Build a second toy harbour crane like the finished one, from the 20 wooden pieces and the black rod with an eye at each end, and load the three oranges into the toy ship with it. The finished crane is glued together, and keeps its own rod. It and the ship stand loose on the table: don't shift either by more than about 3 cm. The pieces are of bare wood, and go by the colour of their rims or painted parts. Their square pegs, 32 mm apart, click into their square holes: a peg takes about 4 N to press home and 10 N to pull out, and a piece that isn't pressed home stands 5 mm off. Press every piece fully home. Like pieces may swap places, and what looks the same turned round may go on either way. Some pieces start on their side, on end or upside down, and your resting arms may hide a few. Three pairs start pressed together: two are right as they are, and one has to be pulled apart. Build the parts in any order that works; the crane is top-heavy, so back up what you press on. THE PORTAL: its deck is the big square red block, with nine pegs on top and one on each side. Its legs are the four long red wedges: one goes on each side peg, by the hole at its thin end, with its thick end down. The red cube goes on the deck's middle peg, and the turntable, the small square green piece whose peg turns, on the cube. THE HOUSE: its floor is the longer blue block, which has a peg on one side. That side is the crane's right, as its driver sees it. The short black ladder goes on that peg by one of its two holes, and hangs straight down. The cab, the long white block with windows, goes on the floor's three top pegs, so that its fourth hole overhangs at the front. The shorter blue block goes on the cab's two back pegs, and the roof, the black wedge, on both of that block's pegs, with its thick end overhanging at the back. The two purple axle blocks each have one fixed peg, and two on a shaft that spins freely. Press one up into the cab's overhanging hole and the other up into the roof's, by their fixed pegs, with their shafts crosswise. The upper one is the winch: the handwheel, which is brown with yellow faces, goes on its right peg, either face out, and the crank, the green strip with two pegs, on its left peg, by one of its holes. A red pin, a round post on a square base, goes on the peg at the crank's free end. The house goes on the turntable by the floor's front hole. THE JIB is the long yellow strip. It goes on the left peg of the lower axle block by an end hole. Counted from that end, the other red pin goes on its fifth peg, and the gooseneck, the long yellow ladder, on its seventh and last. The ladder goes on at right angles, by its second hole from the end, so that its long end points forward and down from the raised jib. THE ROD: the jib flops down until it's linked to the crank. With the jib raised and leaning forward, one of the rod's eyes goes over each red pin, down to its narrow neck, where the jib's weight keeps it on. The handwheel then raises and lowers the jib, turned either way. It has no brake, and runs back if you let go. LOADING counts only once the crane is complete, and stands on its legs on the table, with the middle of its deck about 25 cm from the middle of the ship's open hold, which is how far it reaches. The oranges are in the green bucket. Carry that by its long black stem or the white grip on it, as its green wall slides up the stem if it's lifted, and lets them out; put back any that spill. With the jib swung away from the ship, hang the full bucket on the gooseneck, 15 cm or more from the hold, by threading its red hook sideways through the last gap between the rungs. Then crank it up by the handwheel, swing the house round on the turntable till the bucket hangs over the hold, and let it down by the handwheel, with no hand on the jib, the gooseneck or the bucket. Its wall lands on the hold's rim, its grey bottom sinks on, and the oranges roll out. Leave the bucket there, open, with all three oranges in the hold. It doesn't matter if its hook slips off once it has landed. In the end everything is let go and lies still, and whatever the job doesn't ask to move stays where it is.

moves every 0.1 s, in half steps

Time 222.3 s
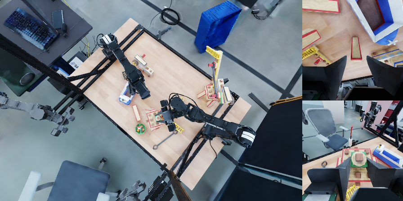C576 R502736275415549482472486595031 L484752331524597510459501591049

L511542504
L509528503
L504516501
L502506500
hold
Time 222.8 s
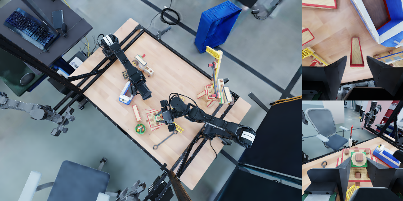C576 R502736275415549482472486595031 L485757332524597510459501591049

hold
hold
R504494512500506498490 L500500500502498500460
R508488525501514494490 L500500500502498500460
R518476550502526488490 L500500500500500500464
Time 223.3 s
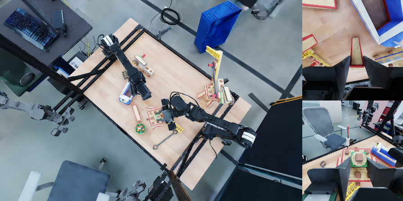C576 R503734279415552488478486597031 L485757332523597510459500591031

R527466567501536484490 L502500500500500498470
R542460574503542479490 L500498500500500500470
R551460575502544477490 L500496500500500500470
R549464577503544479490 L500482500
R545472578505544479490 L500470500500502500490
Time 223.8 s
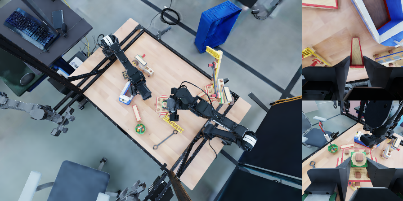C576 R514725297427566518511485598031 L486755331524597509459501591031

R521494578503538483490 L503462495504518499490
R497514580504532485490 L507462493508532497490
R473536569502522489490 L514472486514554496490
R461542561503514493490 L518480483517568495490
R469538544502508498490 L519486481521572495490
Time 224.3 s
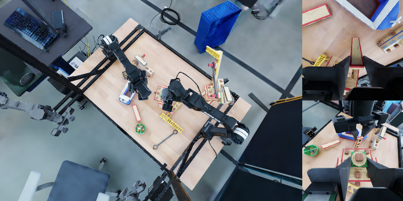C576 R511732314440573534530481594031 L488748328529595508499492600031

R478526528500504500490 L519488481521570493490
R490512512 L514492486515550493490
R497504505 L507496491512534496490
L504496497506514499490
hold
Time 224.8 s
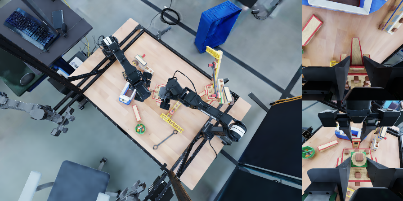C576 R509734317441573535531481593031 L491746326534594507531481593031

hold
hold
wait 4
L506502497
L509504494
L513504492
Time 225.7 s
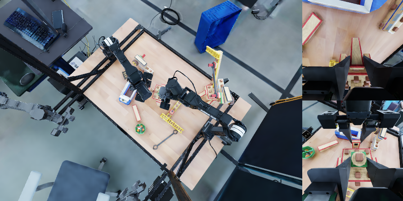C576 R509734317441573535531481593031 L492747325534594507530482593031

L515502492498498498490
L515500493
L514500496
L512498496
L510498496
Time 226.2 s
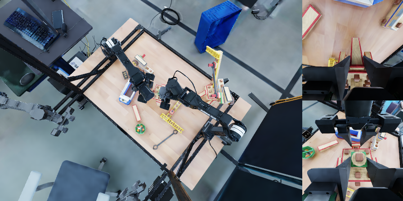C576 R509734317441573535531481593031 L495747324535594507529482594031

L508498499
L506498497
hold
hold
hold
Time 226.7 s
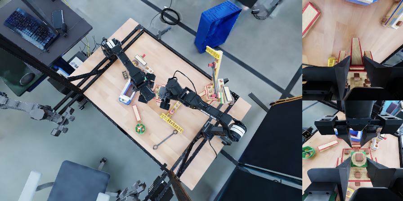C576 R509734317441573535531481593031 L496747324535594507529482594031

hold
L502500500
L504500497
L508502499499502496490
L510500498497500494490
L512502496
L514500496497500496490
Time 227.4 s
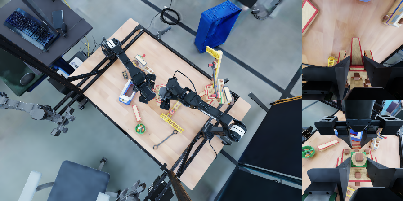C576 R509735317441573534531481593031 L498747323536593506530483594031

L510498496
L508498499
L504498499
L504498497
L504498499
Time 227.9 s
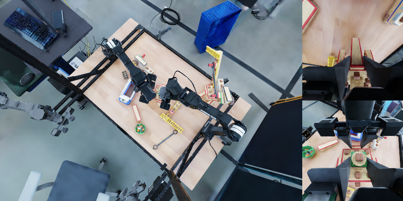C576 R509735317441573534531481593031 L498748323537593506530482594031

L504498499
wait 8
L496496501502500502490
L492496501503500506490
L490494502503498508490
L486496502503498508490
L492498501
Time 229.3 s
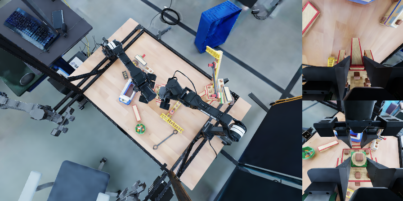C576 R508734317440572535531481593031 L497746323534594508530481594031

L496500501
hold
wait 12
R500500502500502500519 L500502498
R500498500500500500519 L504502499500500498490
R506494497500500500517 L504502499497500496490
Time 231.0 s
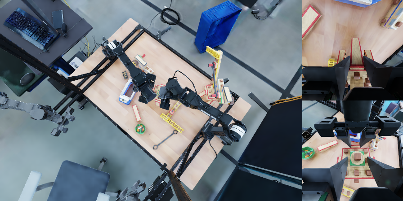C576 R509734317441572535531481593048 L496747323532594508530482594031

R507490495 L506500499
R520476489 L506496497
R530464483 L504496499
R530460471491506497500 L504494499
R524462464483512497500 L502496500
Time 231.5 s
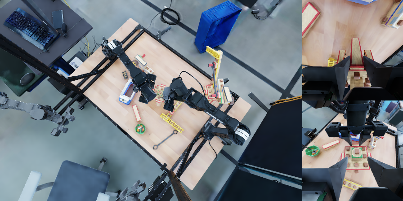C576 R514726312442574534533483593049 L497748323533594507530482594031

R512478476488510498500 L502496498
R505494493496504499500 L502496500
L497492507
L492490513
L479476534498498498490
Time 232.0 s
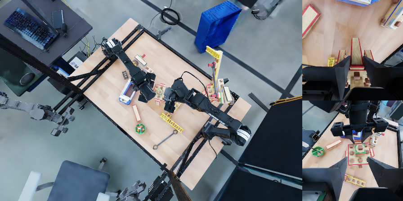C576 R515724310443575533536487592049 L496746325534594507530482594031

L468466550498496498490
R494498473479520495500 L478460564495492497490
R485494444458540489500 L491462570493488495490
R478494429449558484500 L528466562491482491490
R476496429454564479500 L558470547490480489490
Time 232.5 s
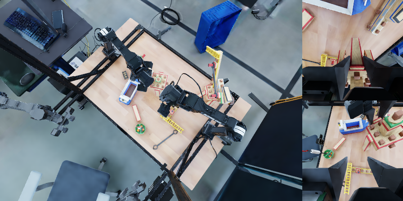C576 R512723300459587525561506579049 L496736340537593505520486597031

R456506438466566477500 L579474538490482489490
R437514449474564478500 L584478533490482489490
R417538473485550482500 L564486522493488493490
R401554490494538487500 L543492515495492495490
R395576505499524492500 L517496505
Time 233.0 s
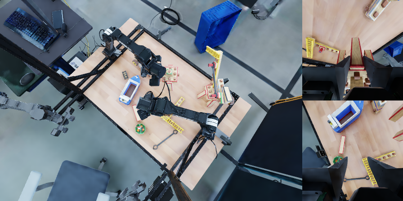C576 R493733291484596523589504545049 L511733347543590505507491599031

R399584512499516496500 L506498501
R408594517499512496500
R411600516500510498500
R423604514500508498500
R431602513500506498500
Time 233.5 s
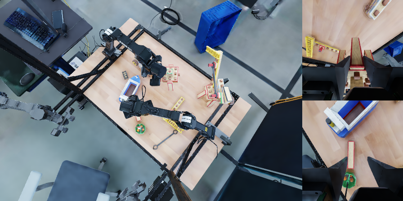C576 R471758295490597524593501536049 L511733347543590504507492599031

R453578508500506498500
R470554503
R488524502
R496508503
hold
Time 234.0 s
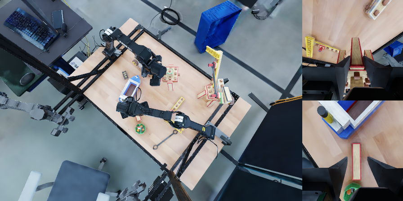C576 R466767296491597524594500534049 L511733347543590504507492599031

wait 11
R498510502
R499522504
R497540509
R496550513
R496548513
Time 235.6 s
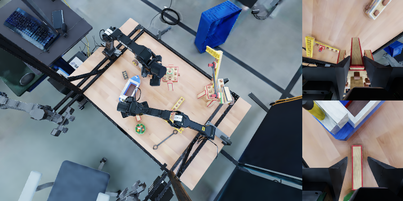C576 R465775298491597524594500534049 L511733347543590504507492599031

R496544511
R497528507
R498518502
R500508500
R500504498
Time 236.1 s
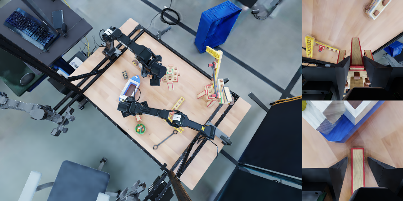C576 R465780300491597524594500534049 L511733347543590504507492599032

hold
hold
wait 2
R500502500502500500460
R500502500502500500460
R500500500500500500463
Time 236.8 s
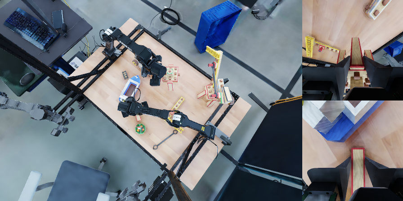C576 R465781300491596525594500534031 L511733347543590504507492599032

R500500500500500500470
R500500500500500500470
R498500500500500500470
R500500500
hold
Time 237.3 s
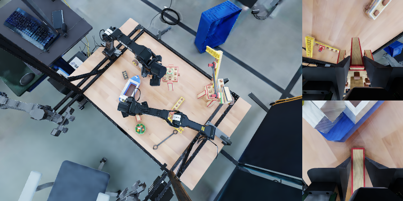C576 R465781300491597525594500534031 L511733347543590504507492599032

R500496498
R500494500
R500476500
R500460500
R502434500503500506490
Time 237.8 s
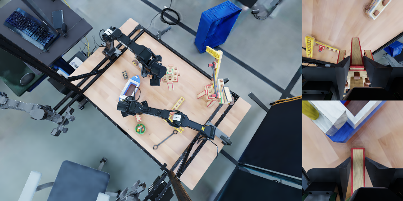C576 R465775299491596525594500534031 L511733347543590504507492599032

R506416497504500510490
R511408494504500512490
R515404493504500514490
R519404491507500515490
R523408490507500515490
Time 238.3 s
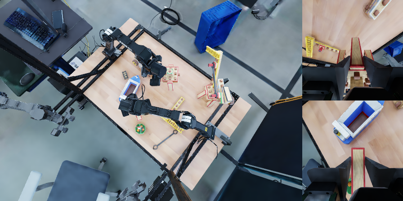C576 R468752298480594529593509534031 L511733347543590504507492599032

R527410490504500514490
R528410487505500515490
R532410487505500515490
R536410482505498515490
R538410482505498517490
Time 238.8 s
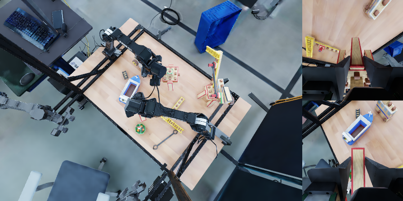C576 R476729294467589532591520536031 L511733347543590504507492599032

R537414480507498517490
R539416477507498517490 L491502491500498498490
R539414476505496519490 L479504481501496494490
R540414473505496519490 L455510463500492488490
R540416469505494519490 L437512449497490482490
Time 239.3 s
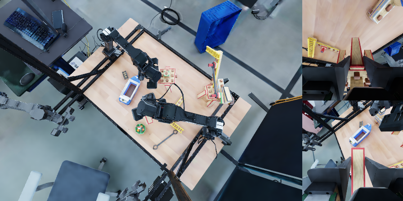C576 R485707288452580536586533540031 L505734342548587507504491599032

R541420467503494520490 L422514446495488479490
R542420469504494522490 L419514448492488477490
R541430465503492518490 L414512455488490474490
R538442461503490516490 L410512460485490472490
R517488469498490502490 L408510468481492471490
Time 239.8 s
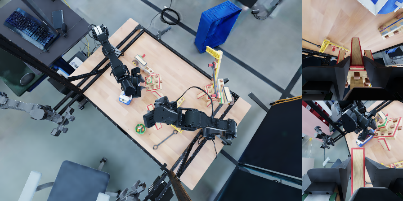C576 R495690280439571534577544546031 L484737330566575504494500600031

R500526478496492490490 L404508473477494469490
R480566491495494479490 L406508483473496472490
R471584499494498473490 L411506488469498473490
R470594505493500471490 L435504496474498480490
R473594506494500473490 L456504501482498487490
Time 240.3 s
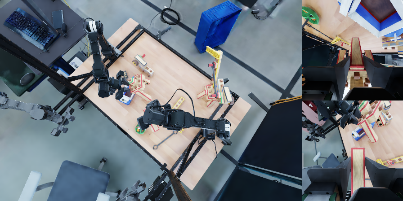C576 R490707278453583528583531547031 L463738326581558491494523597031

R479594505492500473490 L482500503493500493490
R483596507492500473490 L494500501
R489588506494500475490
R493582505494500477490
R494552503496500486490
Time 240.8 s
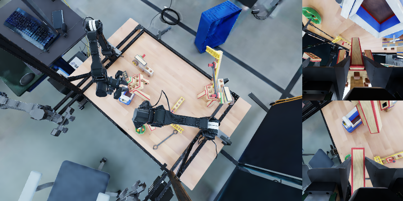C576 R486729280472593523588516545031 L461738326582556490495525597031

R496528501497500492490
R482488513494494511490
R470462525492488526490
R458422543495478543490
R454396554499470555490
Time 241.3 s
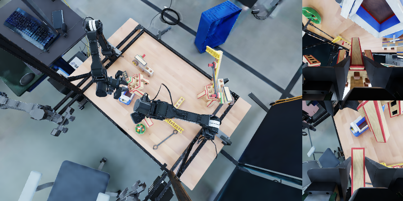C576 R480721286452587515578533553031 L461738326582556490495525597031

R464380563508466560490
R474376563514464559490
R489386571527462554490
R500396577535458551490
R514444589541456538490
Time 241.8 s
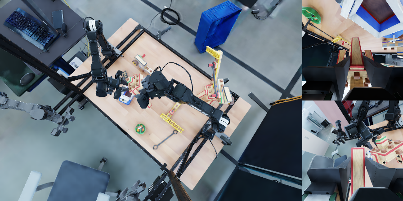C576 R476694305415553505535548581031 L461738326582556490495525597031

R524488597543456527490
R532546598535462515490
R535576592526466508490
R539590581517472505490
R544590572513474506490
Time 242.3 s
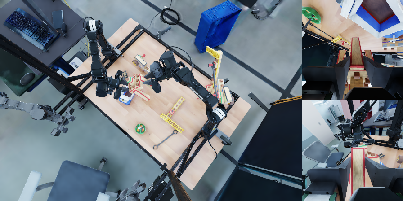C576 R485708328410543490503529596031 L461738326582556490495525597031

R536566549509482507490
R525544532507488507490
R510518513503494504490
R503504504
hold
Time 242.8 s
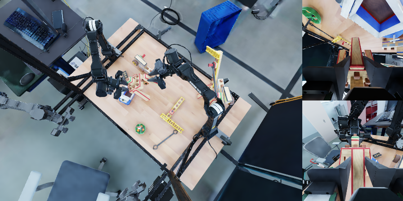C576 R489716334410541485495525597031 L461738326582556490495525597031

hold
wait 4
R497504496
R493508493
R488512490500500498490
R484514490501502496490
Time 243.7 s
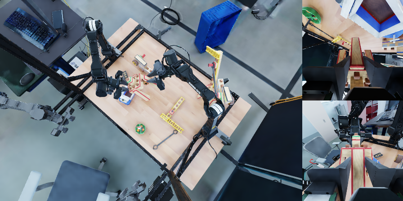C576 R488717332410541485495525597031 L461738326582556490495525597031

R487512494
R489510496
R491508497
R492508499
R494506499
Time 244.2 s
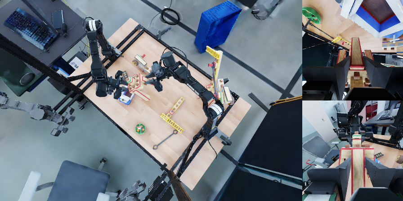C576 R485719331410542485496524597031 L461738326582556490495525597031

R496506501
R498506500
R498504498
hold
R500504500
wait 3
R502500500
R504500499
R504500501
hold
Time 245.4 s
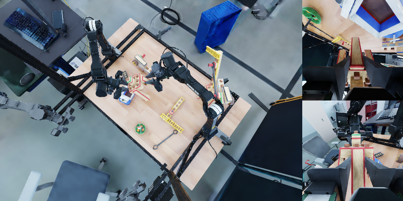C576 R485720332410542486496525597031 L461738326582556490495525597031

R502500500
R502498502
hold
R500496500
R498496498
R498496498
R500498498
R501502496
R504504497
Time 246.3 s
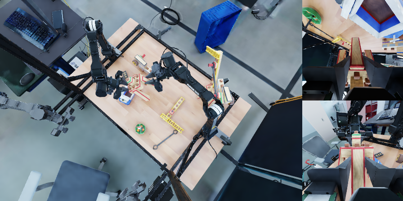C576 R486719331410542486496524597031 L461738326582556490495525597032

R502504502
R499504504
R497500505
R495498505
R496498501
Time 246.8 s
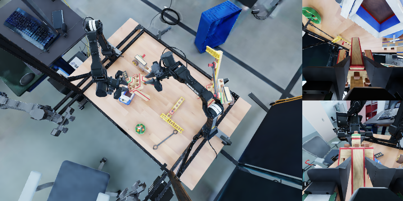C576 R485720332410542485496525597031 L461738326582556490495525597032

R497496496
R499500496
R502502498
R502502498
R502502500
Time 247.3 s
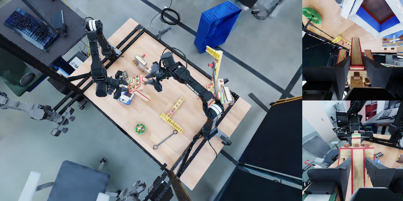C576 R485720331411542486496524597031 L461738326582556490495525597032

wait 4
R500502500
R498504500
R496506499
R493508495
R493510495
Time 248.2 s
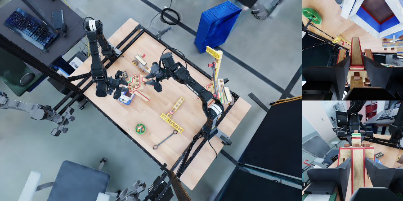C576 R484721331410542486496524597031 L461738326582556489495525597032

R491510495
R493508495
R495508497
R495506497
R498506498
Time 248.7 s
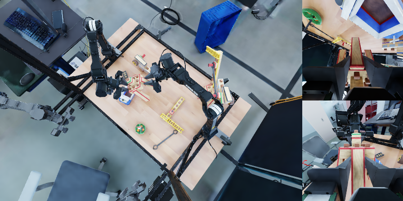C576 R484721331410542486496524597031 L461738326582557489495525597032

R497504496
R497506496
R498506498
R498504498
R498504498
R498504498
R498504498
R498506498
R497504496
R495508497
R498502498
R500500498
R502496502
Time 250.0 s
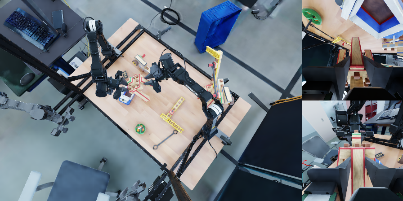C576 R484721331410542486496524597031 L461738326582556489495525597032

R505492505
R505490505
R505492503
R502494502
hold
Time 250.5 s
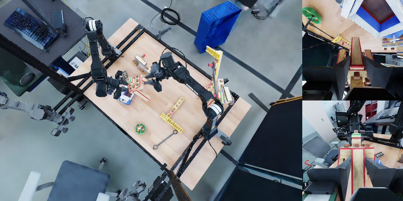C576 R485720331411542486496525597031 L461738326582556490495525597032

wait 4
R504496501
R506494501
R504494501
R502496502
hold
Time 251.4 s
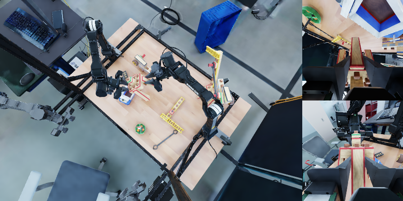C576 R485720332411543486496525597031 L461738326582556490495525597032

hold
R506496501
R512494502
R510496500
hold
hold
